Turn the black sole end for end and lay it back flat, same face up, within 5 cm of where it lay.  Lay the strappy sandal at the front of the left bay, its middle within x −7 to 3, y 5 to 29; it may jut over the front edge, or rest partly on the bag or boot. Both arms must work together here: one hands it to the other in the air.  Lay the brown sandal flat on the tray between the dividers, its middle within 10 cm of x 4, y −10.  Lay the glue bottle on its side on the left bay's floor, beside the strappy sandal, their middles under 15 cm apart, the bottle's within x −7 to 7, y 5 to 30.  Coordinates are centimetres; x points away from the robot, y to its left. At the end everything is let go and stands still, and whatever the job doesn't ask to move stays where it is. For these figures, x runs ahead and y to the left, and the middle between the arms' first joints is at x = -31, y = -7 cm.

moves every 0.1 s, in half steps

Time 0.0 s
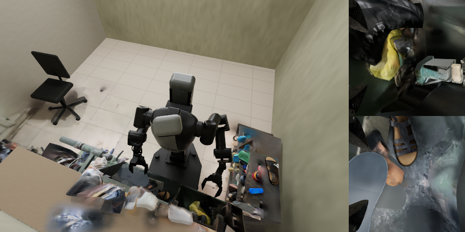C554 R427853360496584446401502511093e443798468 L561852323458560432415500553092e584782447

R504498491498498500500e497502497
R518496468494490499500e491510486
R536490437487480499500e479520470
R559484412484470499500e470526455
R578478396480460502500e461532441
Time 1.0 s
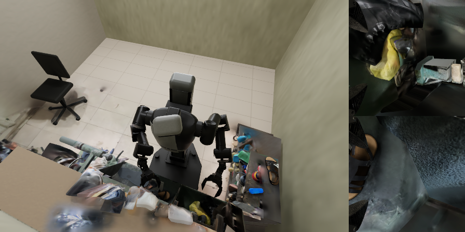C554 R463845324531571437420484442093e425807442 L561852323458560432415500553092e584782447

R592520480493424542500e438498409
R566538500498426549500e438490411
R530554514502432557500e441484416
R497562523505440560500e445478426
R467564525508448558500e450474437
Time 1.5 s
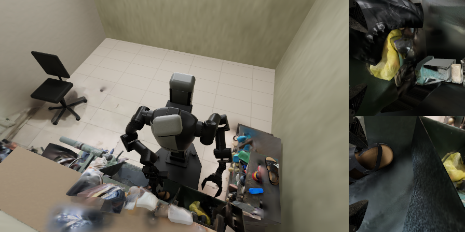C554 R473856327527587458481462409093e411804422 L561852323458560432415500553092e584782447

R448558523508456556500e456474448
R436546518506468550500e465476458
R446534514506478538500e473480469
R464520506503488522500e484488481
R484508501502494510500e492494493
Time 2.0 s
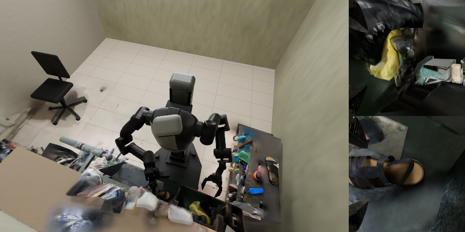C554 R461865331506594466514466407093e403799414 L561852323458560432415500553092e584782447

R496502501
hold
hold
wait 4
R501510494506500499500
R501520487512500498500
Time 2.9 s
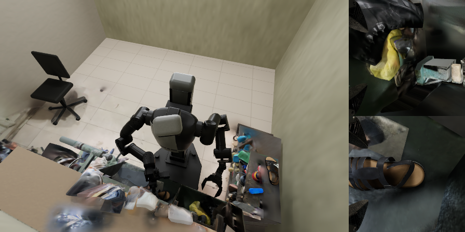C554 R461867330506595470515469406093e404799412 L561852323458560432415500553092e584782447

R501524484514500499500
R501524484514500499500
R501522484514500499500
R499522486512500499500
R501524485512500499500
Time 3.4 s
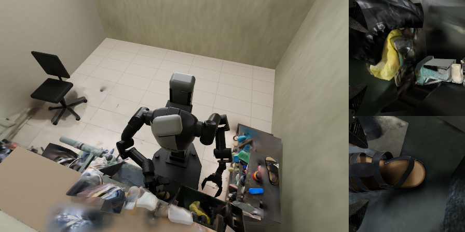C554 R461873327507598482515481403093e408799405 L561852323458560432415500553092e584782447

R500528490514500499500
R499524488512500498500
R498526492510502498500
R499528496510502500500
R502522500508500500500
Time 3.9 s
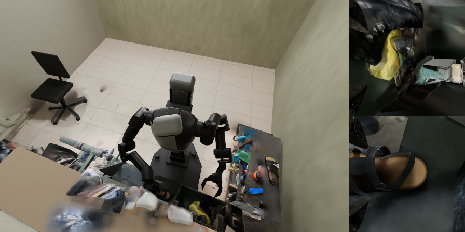C554 R461880325508599491514490402093e411800400 L561852323458560432415500553092e584782447

R502522498506500501500
R502528502508500498500
R502524502506500499500
R498510500502500500463
R500502500500500500463
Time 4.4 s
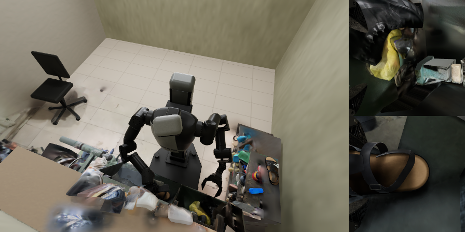C554 R462884325508600495515494401085e413800398 L561852323458560432415500553092e584782447

R500500500500500500468
R500500500500500500474
R500500500500500500474
R500500500500500500474
R500488502
R503476503
R504470501496500501490
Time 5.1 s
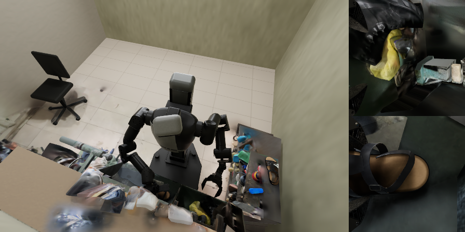C554 R462881325508600495515494401083e413799398 L561852323458560432415500553092e584782447

R504472499
R501474506496500501490
R500472510
R501472512496500501490
R500474510
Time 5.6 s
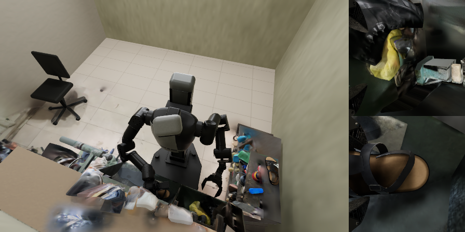C554 R462874327507599492514491401083e410799400 L561852323458560432415500553092e584782447

R494482518
R486488521498500498490
R483492524
R482492522498502500490
R482490522496502501490
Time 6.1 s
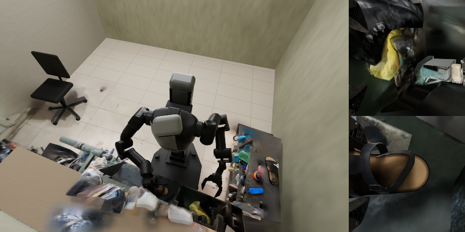C554 R458872331507599490514489402083e406798404 L561852323458560432415500553092e584782447

R483490524
R486492519
R483496516
R479498517
R475500518
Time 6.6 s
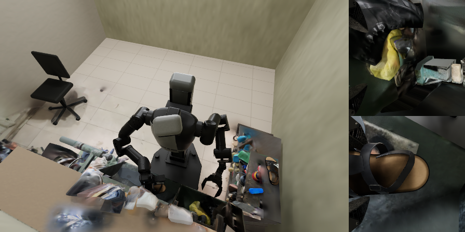C554 R453870336506599489513488402083e400796410 L561852323458560432415500553092e584782447

R477498517
R475498518
R477500517
R477500517498502500490
R484500514
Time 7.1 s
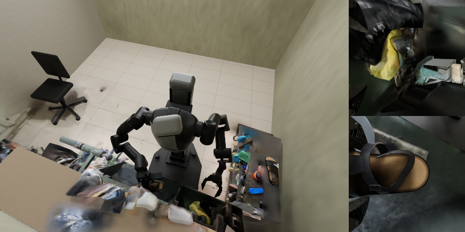C554 R447870340506599489513488402083e396794415 L561852323458560432415500553092e584782447

R484498514e482486510
R478498513e478482511
R473498516
R475496518
R479498517
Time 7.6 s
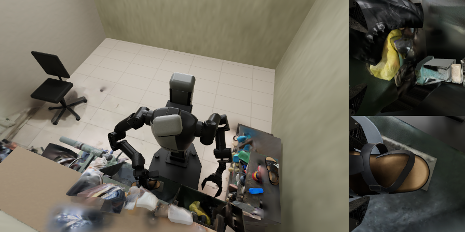C554 R441870344506599488512488402083e391790419 L561852323458560432415500553092e584782447

R481498514
R483498514
R484498514
R490498508
R490492510
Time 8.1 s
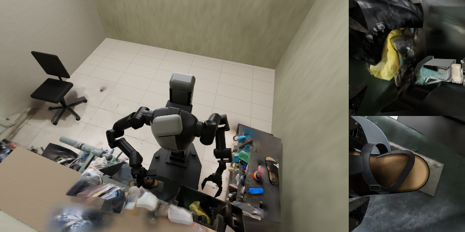C554 R437870346506599488512488402083e388787422 L561852323458560432415500553092e584782447

R486484513498500500490
R483482514
R483482516498502500490
R481482514
R483484516
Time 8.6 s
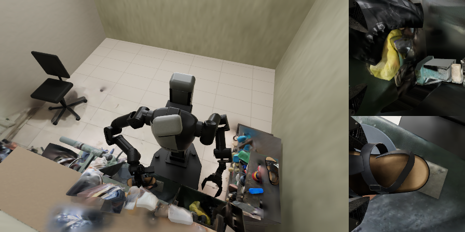C554 R432866350505599487512487402083e384783426 L561852323458560432415500553092e584782447

R491490508
R500496502
hold
hold
L477514487500494500500
L453526473500488498500
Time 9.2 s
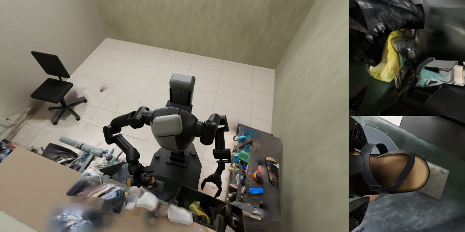C554 R432865350505599487512486402083e383782427 L560855322461561431413501550092e583783446

L454518477500492502500e514512481
L452516477500492502500e525510474
L449530474501490496500
L451522482
L452518477498494502500e506522472
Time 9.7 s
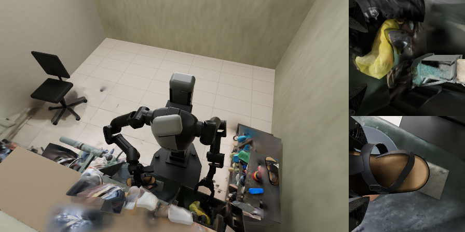C554 R432865350505599487512486402083e383782427 L549860315468561427409502542092e583789441

L453528471500488498500e506528462
L455522481502494500500
L451520480500494502500
L449528472500488498500e487534460
L453520481500492500500e504524462
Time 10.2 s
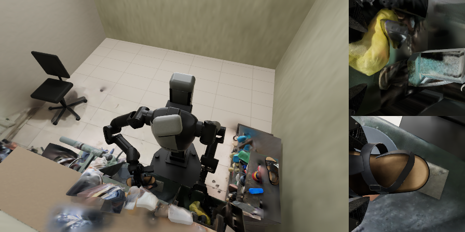C554 R432865350505599487512486402083e383782427 L539866309476561425405503533092e581796433

L455518481500496502500
L461522478502492500500
L456520477502492500500e486526462
L472510485e511512467
L479510490500498500500
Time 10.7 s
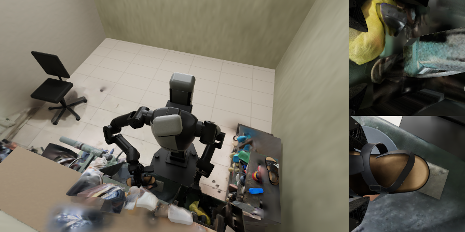C554 R432865350505599487512486402083e383782427 L531870305481562424404503527092e580800425

L479510490500496500500
L477508488500496500500e501510475
L481508490500496500500e510508471
L486506491
L486506493500498500500
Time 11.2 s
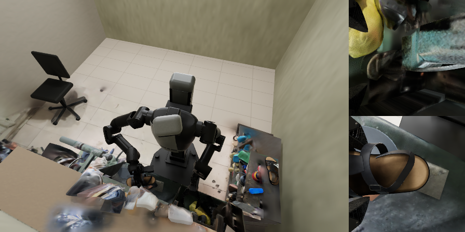C554 R432865350505599487512486402083e383782427 L527872303483562424403504524092e580803420

L488504492
L486504493e508504480
L489506494500498500500e513502477
L493504495
L496502499
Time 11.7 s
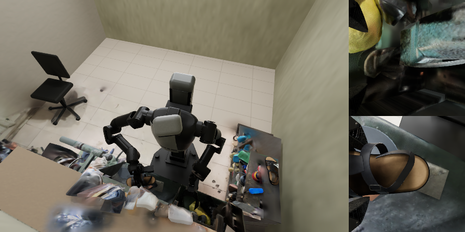C554 R432865350505599487512486402083e383782427 L525873302484562423403504523092e580804417

hold
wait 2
L492496473495500497500
L484492446491500496500
L478496435489498496500
L477508438493498495500
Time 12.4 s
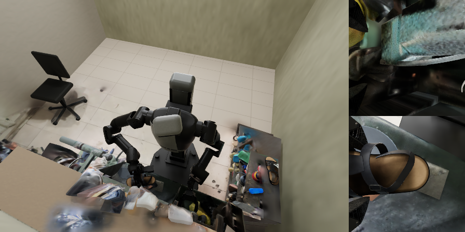C554 R432865350505599487512486402083e383782427 L522873292487559420403508522092e577807410

L480516455e489514447
L486512464498498498500e498508453
L491514469500498500500
L490516471
L492516471502498502500
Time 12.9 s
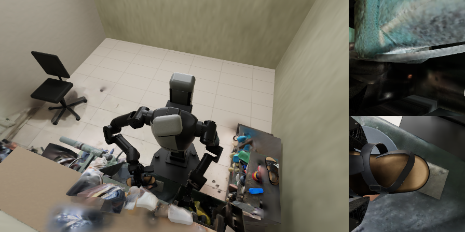C554 R432865350505599487512486402083e383782427 L520877284488558420402508520092e574809401

L494518471502496502500
L495516475e498502464
L495514478e507498466
L498512480
L496512482
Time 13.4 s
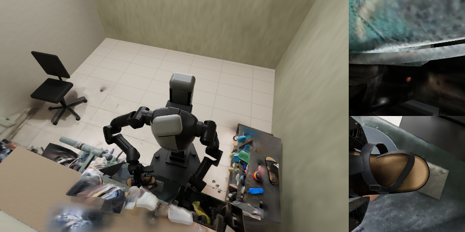C554 R432865350505599487512486402083e383782427 L519881277490559420402508518092e572810394

L496508489
L495502497
L496500501500500502460
L498500500500500502460
L498500500500500500460
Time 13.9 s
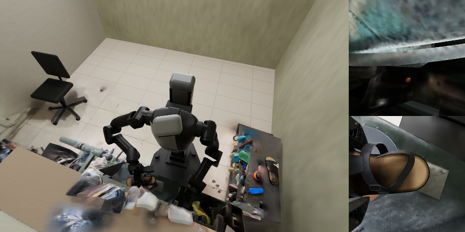C554 R432865350505599487512486402083e383782427 L518882276489559420402507518072e571810393

L498500500500500500460
L498500500500500500460
L498500500500500500460
L495492513498498502490
L493484524498496502490
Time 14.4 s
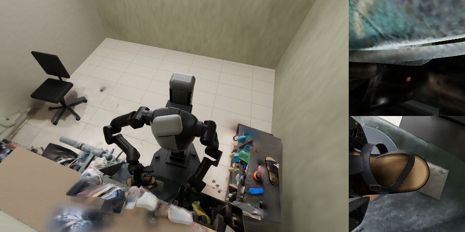C554 R432865350505599487512486402083e383782427 L518881278490559420402507517072e572810394

L492478528499496504490e518496517
L491476526499496504490e521494512
L495474526
L496474528498498502490
L502468536
